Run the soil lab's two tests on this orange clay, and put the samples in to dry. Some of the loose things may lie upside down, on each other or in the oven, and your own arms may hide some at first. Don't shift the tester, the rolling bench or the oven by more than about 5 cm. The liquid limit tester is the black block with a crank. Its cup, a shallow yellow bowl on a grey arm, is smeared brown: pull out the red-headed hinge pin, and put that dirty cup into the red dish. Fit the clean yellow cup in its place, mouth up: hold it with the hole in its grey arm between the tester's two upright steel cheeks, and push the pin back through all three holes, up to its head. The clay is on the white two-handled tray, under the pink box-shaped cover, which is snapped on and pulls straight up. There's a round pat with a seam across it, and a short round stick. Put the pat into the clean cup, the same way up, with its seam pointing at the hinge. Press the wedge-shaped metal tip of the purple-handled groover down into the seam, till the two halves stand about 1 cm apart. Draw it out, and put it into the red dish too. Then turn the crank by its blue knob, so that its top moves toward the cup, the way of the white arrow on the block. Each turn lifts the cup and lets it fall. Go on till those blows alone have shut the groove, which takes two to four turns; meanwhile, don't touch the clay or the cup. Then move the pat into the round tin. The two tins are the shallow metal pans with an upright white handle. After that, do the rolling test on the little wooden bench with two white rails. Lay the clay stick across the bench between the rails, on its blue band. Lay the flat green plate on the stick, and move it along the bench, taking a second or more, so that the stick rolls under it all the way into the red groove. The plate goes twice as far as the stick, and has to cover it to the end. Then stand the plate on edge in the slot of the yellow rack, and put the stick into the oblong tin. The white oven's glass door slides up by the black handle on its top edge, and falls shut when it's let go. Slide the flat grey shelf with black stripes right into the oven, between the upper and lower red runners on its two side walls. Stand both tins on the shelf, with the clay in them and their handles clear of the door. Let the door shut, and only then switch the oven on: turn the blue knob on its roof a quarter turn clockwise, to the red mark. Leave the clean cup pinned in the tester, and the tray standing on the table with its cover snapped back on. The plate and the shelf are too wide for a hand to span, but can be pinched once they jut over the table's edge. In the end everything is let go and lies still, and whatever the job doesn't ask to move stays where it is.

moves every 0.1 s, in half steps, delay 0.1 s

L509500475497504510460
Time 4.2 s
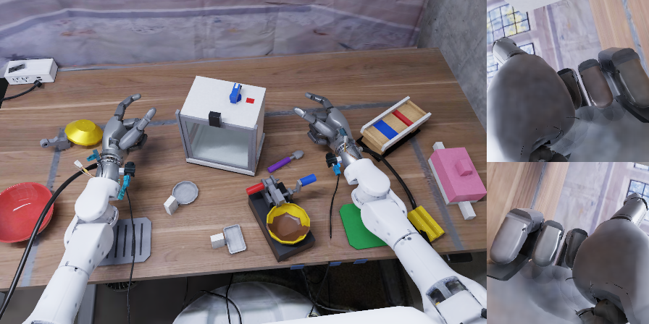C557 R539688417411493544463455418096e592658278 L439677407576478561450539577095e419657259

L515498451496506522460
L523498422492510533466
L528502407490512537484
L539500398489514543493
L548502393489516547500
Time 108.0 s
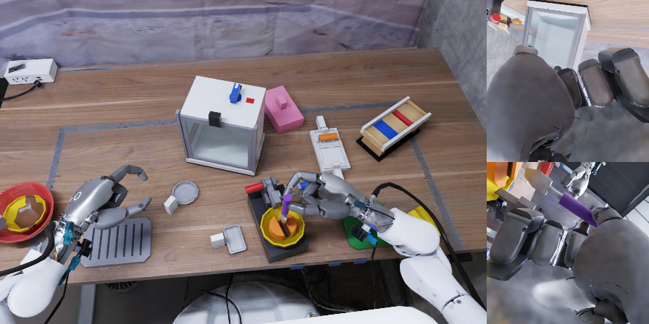C557 R522667336407494465535496407012e607656249 L447675347579547539475468591037e386622226

R389500462515498477491 L516508498497498475500
R380508475517500476491 L519512496497500475500e529554491
R377508503519500476491 L519512494497500475500e531552493
R378506527521500474491 L516510498497498474500
R393500559516500482491 L519510496495500475500
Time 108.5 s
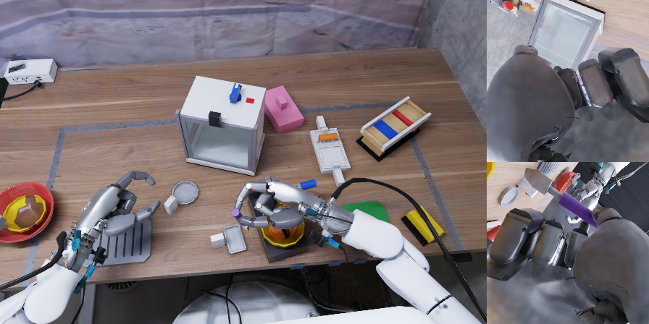C557 R495672331408520466535500406012e605657247 L451678346587531538468477592037e392634224

R403496574511500491491 L521514496495500475500
R421502580506500497491 L519512494497500475500
R434502573 L521514494497500475500
R445504544 L517512496496500479500
R450504517 L514510498496500481500
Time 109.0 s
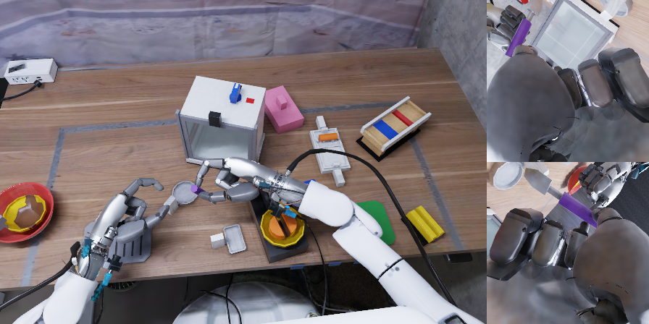C557 R475674347410529467535503406012e592662263 L456681344592513536465488593037e398642225

R470500503 L508504499497500490500
R490496503 L504502500
R499492506
R499492506
R500492504
R500492504
R500492504
R500492504
R500492504
R500492504
R500494504
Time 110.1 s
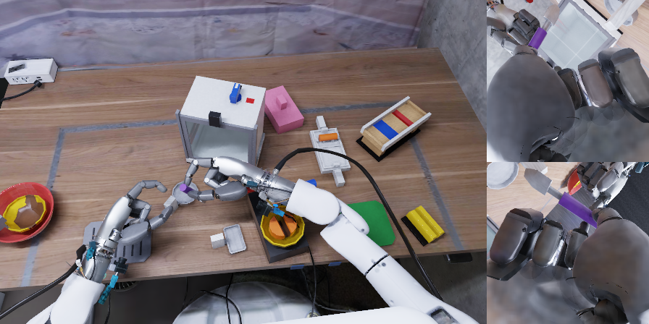C557 R470675347410528467535503406012e588663266 L457682344593508536464492593037e400645225

R500496504
hold
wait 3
L515502506
L529502511
L545500515502498498500
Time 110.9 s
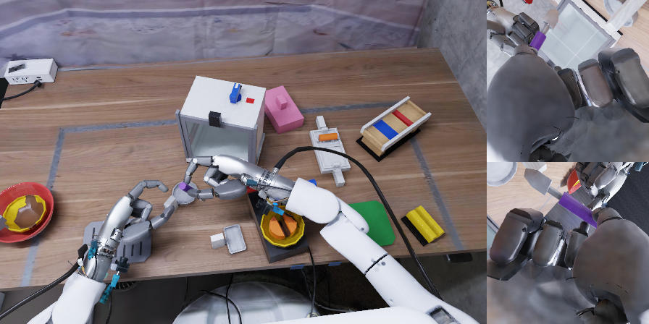C557 R470675348410528467535504406012e588663266 L459682345593509536464492593037e401646226

L548500517
L548500517
L544498517
L537496514
L531498511
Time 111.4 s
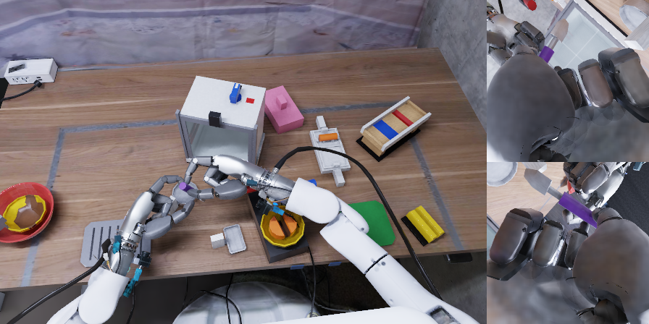C557 R470675348410528467535504406012e588663266 L469683348593508537464492593037e405650227

L515498508502498498461
L506498503502498498461
L500500500500500500490
L500500500500500500490
L500500500500500500490
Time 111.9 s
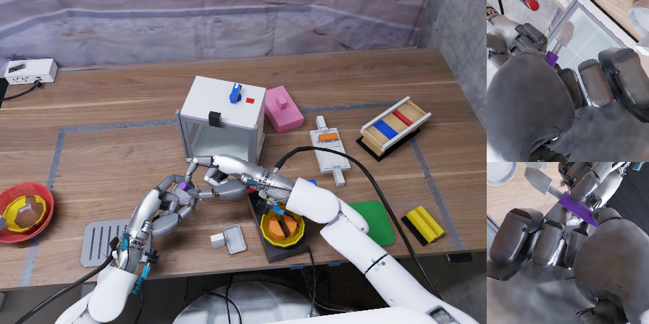C557 R470675348410528467535504406012e588663266 L472683349592507538463491592013e407652228

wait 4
R500500498500500500529
R500500498500500500529
R500500498500500500519
hold
hold
hold
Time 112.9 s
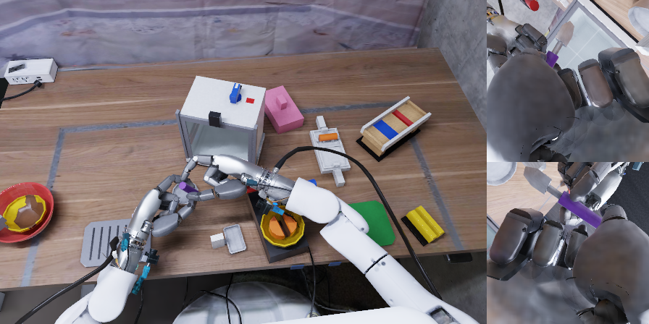C557 R470674348410528467535504406034e588663266 L472683349592507538463491592013e407652228

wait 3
R519494508
R539488514
R562486521503502492500 L481498494500500502490
R576484520505502487500 L461496488500500504490
R586488519509502477500 L433492487496502516490
R589492518509502469500 L419490489491502527490
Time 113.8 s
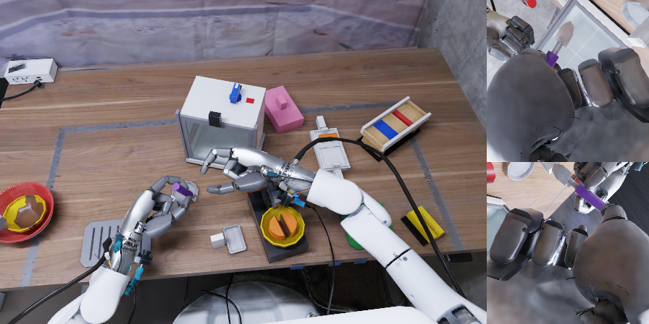C557 R483672352412535469534503406034e596660266 L467682348592509538463491593013e403648227

R587492513510502467500 L400486495488504541490
R583492511512502467500 L396486495487506547490
R583494511512502467500 L392490494486506551490
R583494511512502465500 L392496492484506553490
R581496513512502465500 L394504493482506552490e470390495
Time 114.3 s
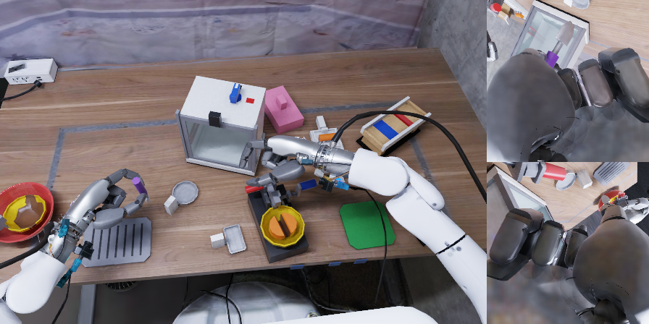C557 R505672355426562475533501406034e612650265 L441678349583544534468488594013e386622226

R579496511510502467500 L401512489480508552490e496452461
R579496511510502467500 L382516489482502550490
R581496511510502465500e548440501 L373508498487500549490
R581498511512502465500e544438501 L381510501487500549490e505506476
R581500511512502465500 L383512503487500549490e504514486
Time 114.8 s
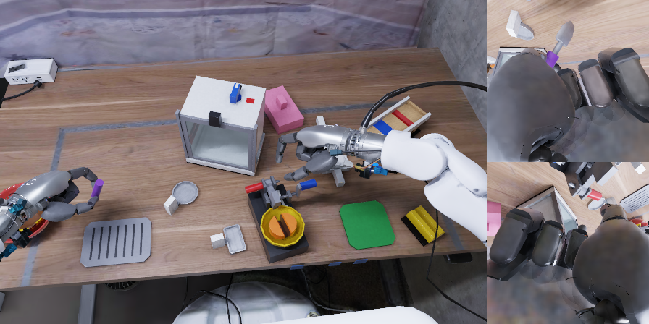C557 R525672358448583483531500405034e624637265 L415682347555581520480490597013e382607223

R579502511510502467500 L386506512489500545490
R579502511510502465500 L386506516489502547490
R562512507507502471500 L386522510487502549490e495498524
R544522503506500479500 L391530506487502549490e497506526
R522518498501500488500 L400538509489502543490
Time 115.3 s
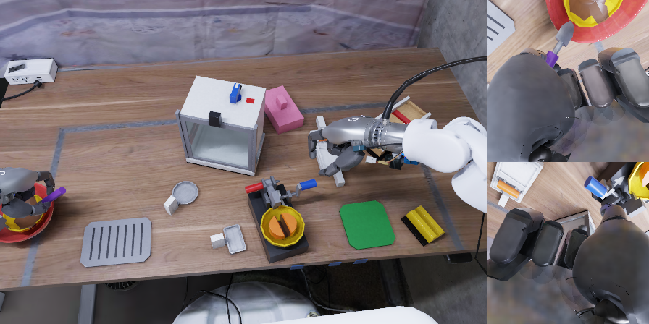C557 R544673361473596491529500404034e631626264 L387689347515599507485496599013e382607224

R506506499 L408544510490502539490
Re494516497 L441560504491502525490e498502538
Re492518495 L470568501495502513490e501518530
L491554505
L495534508
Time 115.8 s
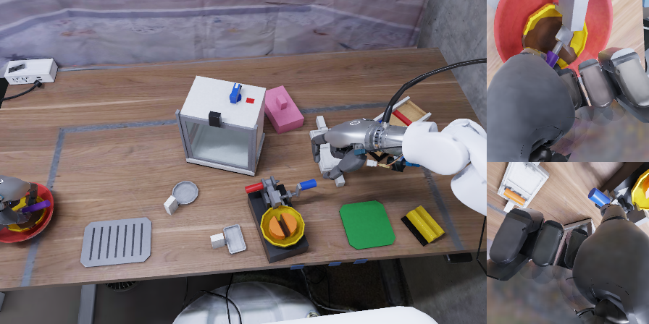C557 R545675361476597491529498404034e631626263 L371703347492600500487499599013e381608232

L497514508e504522502
L498504504e502522496
L499496506502498498520
L500498502500500500520
L500500500500500500515
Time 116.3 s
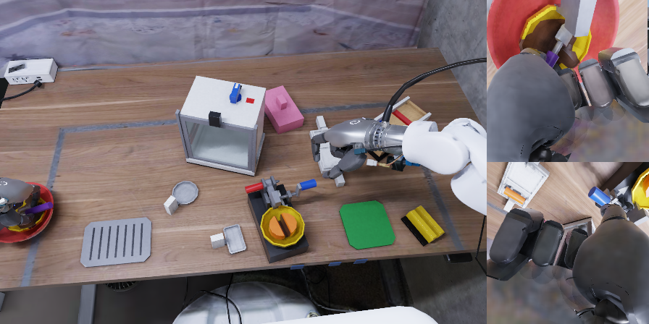C557 R545675361476597491529499404034e631626263 L371706348491600500487498599019e382611233

hold
hold
hold
hold
hold
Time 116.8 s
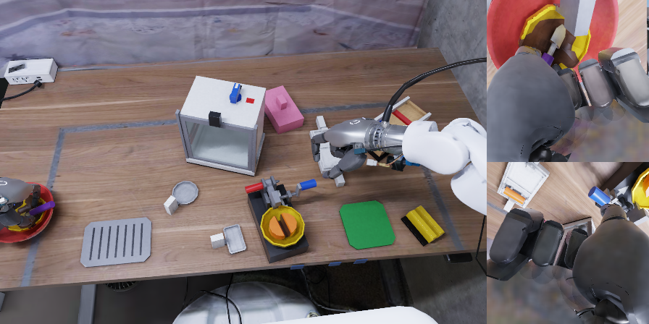C557 R545675361476597491529499404034e630627263 L371706348491600500487499599027e382611232

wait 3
R496518498 L500478500
R492536497 L500456500
R487554493 L508432501e505516468
R485562490 L516422498500502498500e508530463
R483560492 L562428501509508491500
R485556492 L600436503515514488500
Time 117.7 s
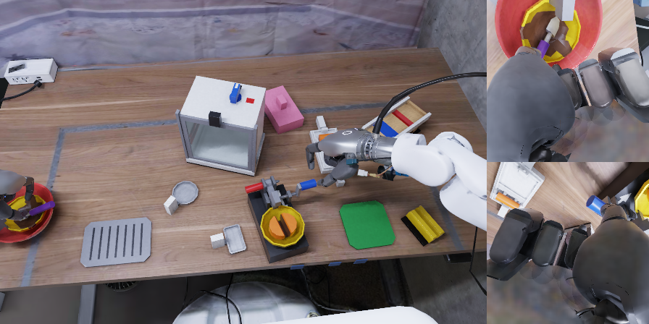C557 R543684361476597492529499404034e629629263 L373693348492600500489499599027e383613227

R489546493 L630460492516518486500
R490538495 L632468490513518487500e521542458
R494520497500500502464 L634470490514518485500e522542464
R496508498500500502464 L635464495516518486500
R500504498500500500486 L635462495516520486500
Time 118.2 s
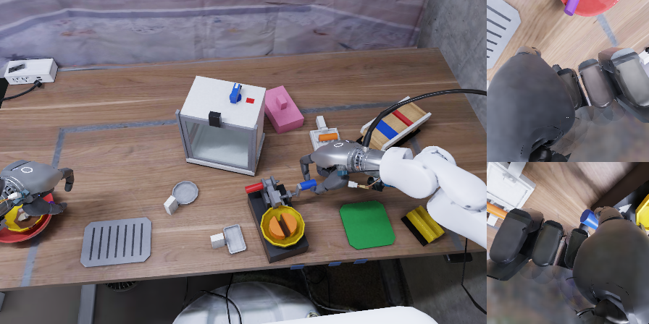C557 R541693360476597492529499404017e627633263 L404683347504599513502486599027e387621218

R500502498500500500486 L636466493514520485500
R500502498500500500486 L632470492514518485500
L634470492514518485500
L619472493513518487500
L609472494511516489500
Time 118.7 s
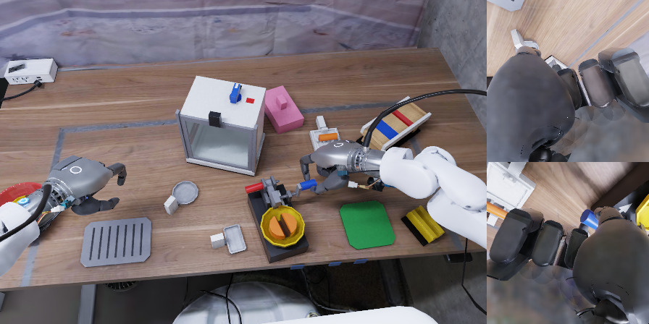C557 R541693360476597492529499404017e627633263 L435674346518595524516473595027e390626215

L585478497509512491500
L571482498507510493500e509522507
L538490498504506496500e508516505
L516494500
hold
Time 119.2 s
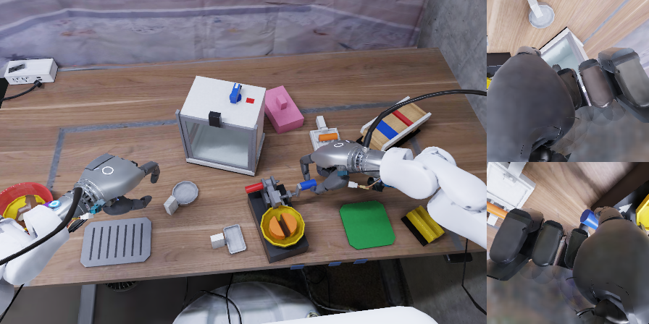C557 R541693360476597492529499404017e628632262 L452670345526592528522466591027e391629216

hold
hold
R505506487
R509510471
R510520465
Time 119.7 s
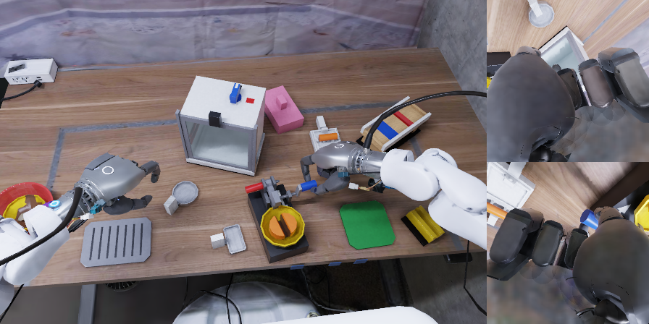C557 R541693358475597492529500404017e628632261 L452670345526592528522466591027e391629216

R510528467
R507536477
R504540484
R500538498
R499540506
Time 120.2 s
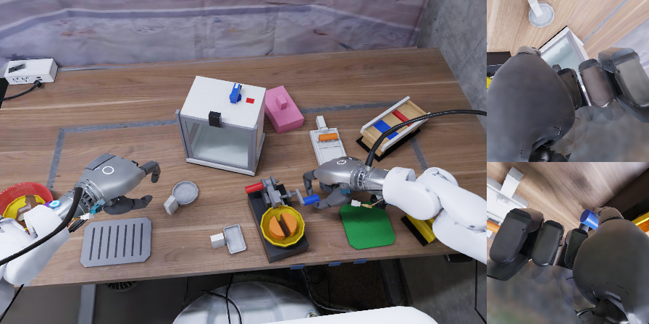C557 R543700353476597492530500404017e629632257 L452670345526592528522466591027e391629216

R494536515
R493532523
R491522529
R490514535
R488504537
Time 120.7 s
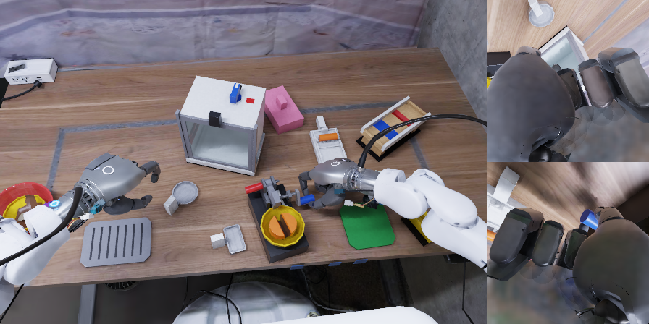C557 R541707358476597492530500404017e626636260 L452670345526592528522466591027e391629216

R488496539
R490482535
R490474533
R491462527
R493452525
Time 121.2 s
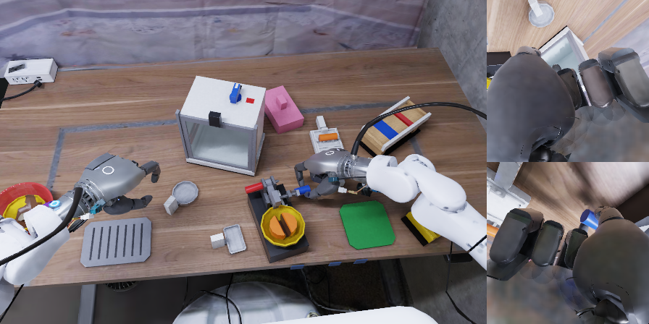C557 R539706364477597490530497405017e623639266 L452670345526592528522466591027e391629216

R495446513
R496446504
R499454488
R502462478
R505474470
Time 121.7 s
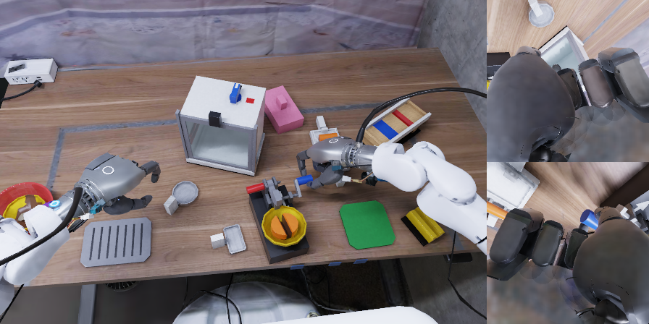C557 R540696365476597492529499404017e624636266 L452670345526592528522466591027e391629216

R506484464
R508496461
R509506459
R508520463
R508530465
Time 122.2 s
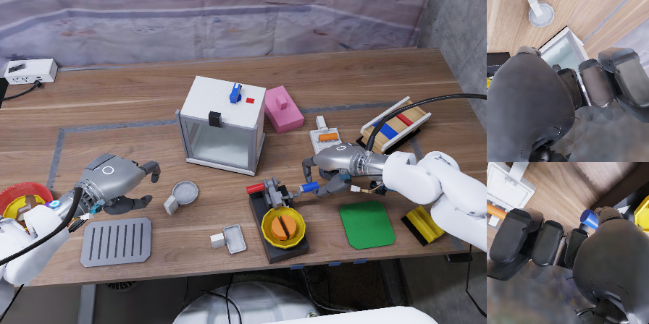C557 R542693357475597494529501404017e628632259 L452670345526592528522466591027e391629216

R505542468
R505556470494500499490
R500500500500500500490
R500500500500500500490
R502496500
